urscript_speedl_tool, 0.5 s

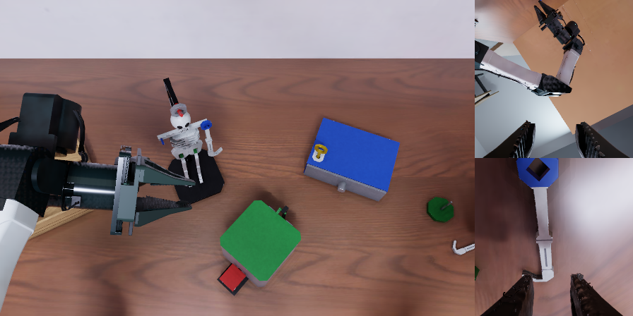R 496 760 181, -26 96 -10, 32 -2 -95, 27. L -74 463 176, 95 31 2, 16 -55 82, 23. Camera 803, -1 90 44, 100 1 0

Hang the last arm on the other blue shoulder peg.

speedl(in_tool([0.007, -0.003, 0.045, 0.00, 0.01, -0.01]), a=5) # right
rq_move(186) # right
speedl(in_tool([0.000, 0.000, 0.000, 0.00, 0.00, 0.00]), a=5) # left
rq_move(195) # left
